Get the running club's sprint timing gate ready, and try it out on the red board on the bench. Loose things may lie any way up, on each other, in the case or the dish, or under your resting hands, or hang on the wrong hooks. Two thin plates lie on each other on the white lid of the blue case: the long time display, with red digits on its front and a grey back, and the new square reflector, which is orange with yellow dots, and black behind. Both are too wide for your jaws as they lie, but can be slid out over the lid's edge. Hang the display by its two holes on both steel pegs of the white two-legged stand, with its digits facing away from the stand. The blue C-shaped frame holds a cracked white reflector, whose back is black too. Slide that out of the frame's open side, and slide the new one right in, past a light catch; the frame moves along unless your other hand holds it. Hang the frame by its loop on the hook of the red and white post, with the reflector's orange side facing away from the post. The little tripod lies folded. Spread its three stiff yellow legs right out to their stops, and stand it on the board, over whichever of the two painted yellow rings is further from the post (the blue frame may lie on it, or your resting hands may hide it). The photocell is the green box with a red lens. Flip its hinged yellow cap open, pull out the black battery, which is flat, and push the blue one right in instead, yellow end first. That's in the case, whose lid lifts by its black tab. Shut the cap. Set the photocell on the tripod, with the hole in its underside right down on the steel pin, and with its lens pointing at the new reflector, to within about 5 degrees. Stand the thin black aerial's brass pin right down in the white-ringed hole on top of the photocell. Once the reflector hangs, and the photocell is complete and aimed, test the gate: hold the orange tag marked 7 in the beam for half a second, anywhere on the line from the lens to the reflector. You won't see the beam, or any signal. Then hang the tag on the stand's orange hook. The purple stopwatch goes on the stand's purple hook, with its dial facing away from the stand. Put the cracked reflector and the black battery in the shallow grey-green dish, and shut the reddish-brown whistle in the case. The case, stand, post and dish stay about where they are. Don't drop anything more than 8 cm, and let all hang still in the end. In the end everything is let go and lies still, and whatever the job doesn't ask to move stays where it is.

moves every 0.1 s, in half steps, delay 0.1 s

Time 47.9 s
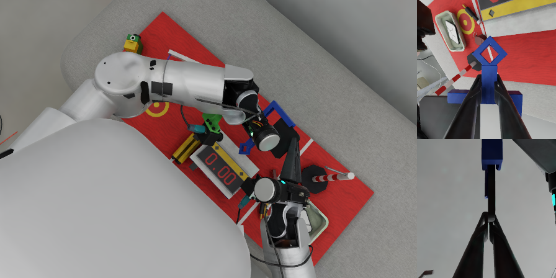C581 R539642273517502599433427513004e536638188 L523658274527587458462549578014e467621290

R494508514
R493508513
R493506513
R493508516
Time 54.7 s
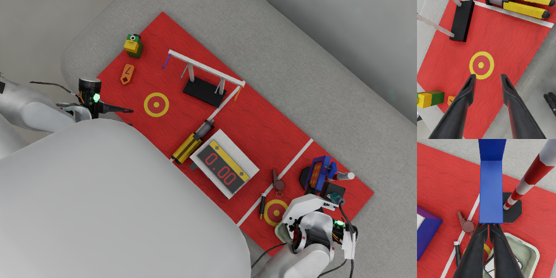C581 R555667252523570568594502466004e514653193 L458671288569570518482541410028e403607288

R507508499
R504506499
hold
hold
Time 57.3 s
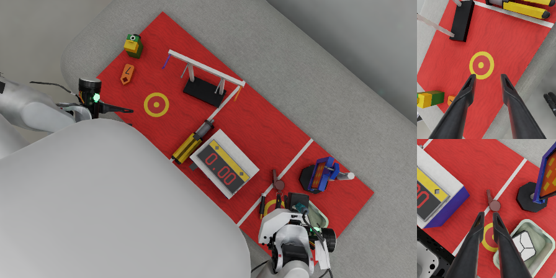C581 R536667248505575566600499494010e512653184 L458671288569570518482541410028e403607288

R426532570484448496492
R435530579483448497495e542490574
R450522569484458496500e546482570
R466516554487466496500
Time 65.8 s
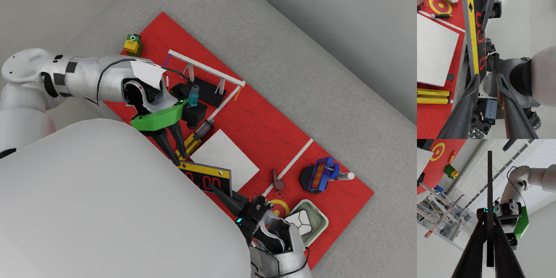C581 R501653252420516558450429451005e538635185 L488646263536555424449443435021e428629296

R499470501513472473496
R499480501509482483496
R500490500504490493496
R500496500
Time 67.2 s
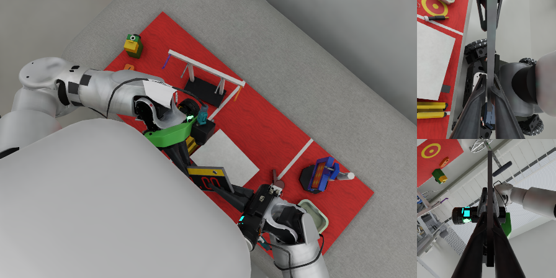C581 R502648252414527544449443436005e541632189 L491650257535555424449444435006e432633294

hold
hold
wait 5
R497498500500500500515
R497498500500500500515
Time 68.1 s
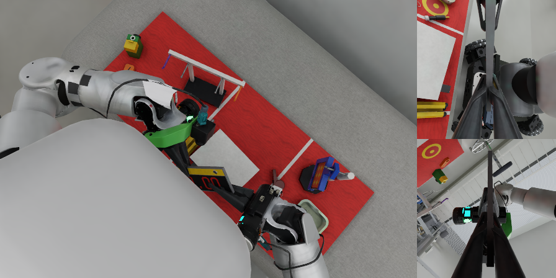C581 R501648252414527544449443436007e541632189 L491650257536555424449444435005e432633294

R500500500500502500510
hold
hold
hold
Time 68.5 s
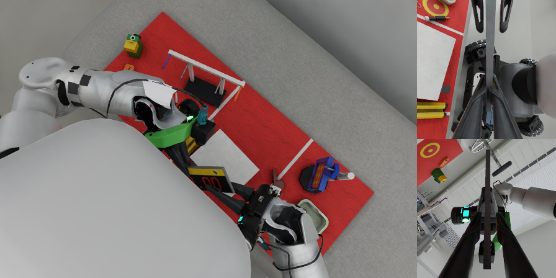C581 R501648252414527544449443436018e541632189 L491650257536555424449444435005e431633294

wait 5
R514496494
R527492487
R528496483499502501500
R523500483497502503500
R497524483490510507500
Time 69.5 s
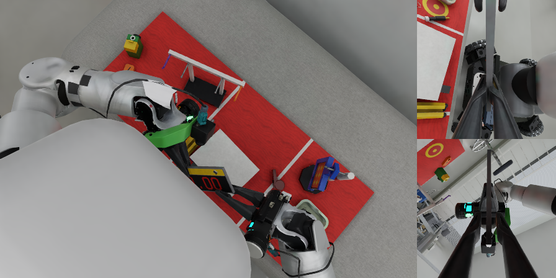C581 R506647250415526545449442437018e542631186 L491650257536555424449444435005e431633294

R476544484483518511500
R459562484473528521500
R452572488466536528500
R456562501460536534500 L486496494503502500497
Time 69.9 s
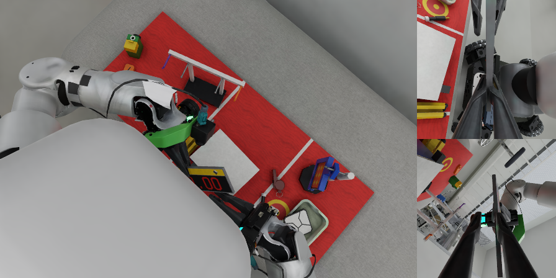C581 R501657247421525556446428457018e538634182 L491650257536555424449444435005e431633294

R466548514459536535500 L473494490507504501497
R480530531456534535500 L456498493516506504497
R488516542455532534500 L445500493521506504497
R498498558456530532500e477530534 L446512508528504511497
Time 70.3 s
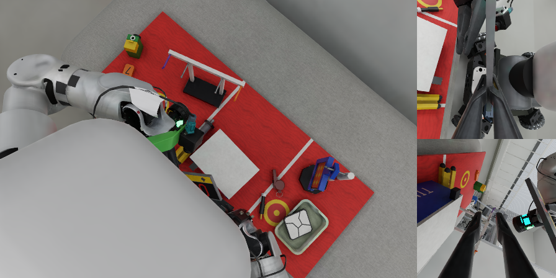C581 R495666252432527568461408498018e532641182 L484649255532561427447448433005e427630294

R507486569456530532500e480528545 L452524525532502516497
R518474581457528531500 L464536552539500523497
R528462593462526527500 L473544572547498527497
R529458586476520515500 L495544592548496526497
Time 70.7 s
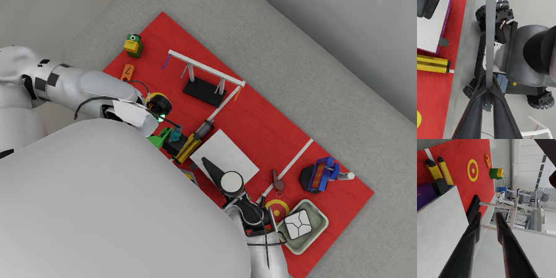C581 R498664267441537572487408537018e529645193 L475655262522581446453461421005e423625296

R528460574487512507500 L511542605549498527497
R521472550493508501500 L526530606547500521497
R511480531 L536520605544502516497
R504490513e517482514 L541510592537504512497
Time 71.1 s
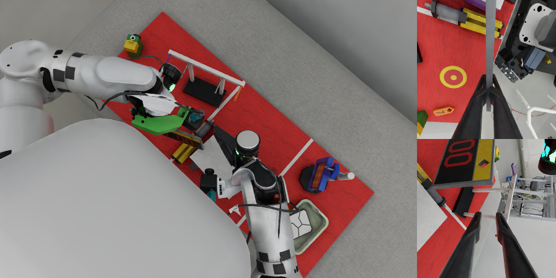C581 R504657280446542573496412548018e529644205 L478664284506597479459483410005e429624298

R499496504e520482506 L541502581531504509497e552478513
L532500561523502506497e540472512
L524496547516502501497
L515498533507502501497
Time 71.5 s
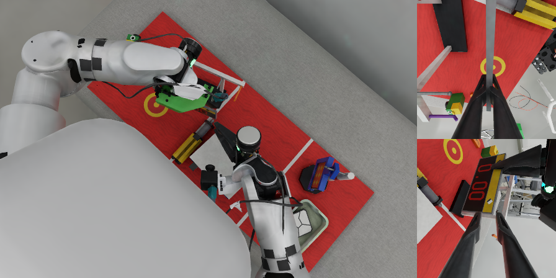C581 R504657281446542573496412547018e531642206 L486665299500600498457499410005e439622300

L513498524
Re513488501 L507498513
Re513488501 L501500504e501486504
Le501486504
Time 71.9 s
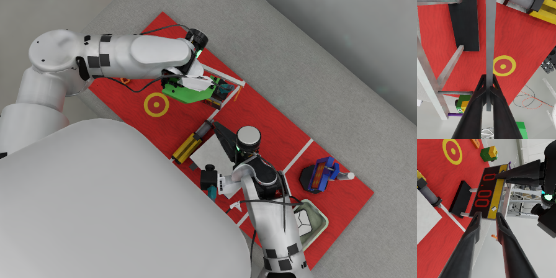C581 R504656281446542573496412547018e532641207 L488665303500600500457500410005e442621300

L497496506
L499498504
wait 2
L499500507
L500500511501500501497
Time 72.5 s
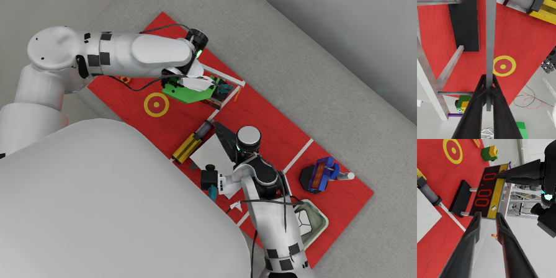C581 R504656281446542573496412547018e533640207 L488665303500600500457500410005e442619300

L500500508
Le503490503
Le503490503
L500498503
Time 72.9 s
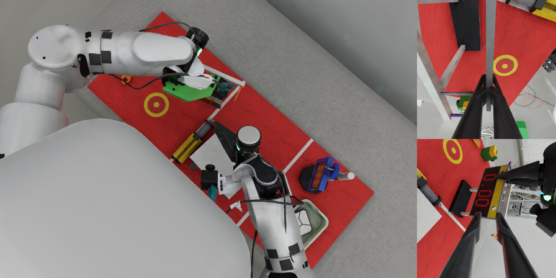C581 R504656281446542573496412547018e533640207 L488665304499600500456500410005e442619300

hold
hold
L501498504
L501498507
L501500504
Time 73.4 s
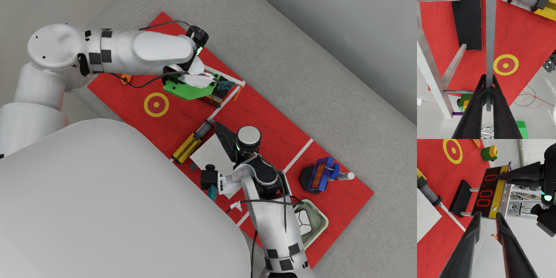C581 R504656281446542573496412547018e533640207 L488665305499600501457500410005e443618300

Le503490503
Le503490503
hold
hold
